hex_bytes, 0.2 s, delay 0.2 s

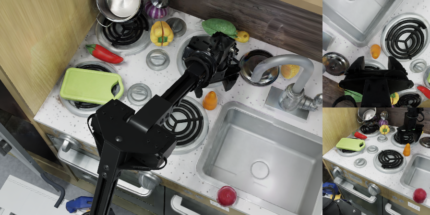R 103 772 394, 0 100 0, -97 0 -26, 51. Camera 850, 0 91 41, 100 0 0

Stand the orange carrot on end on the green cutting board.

7FE7FC800800800800005
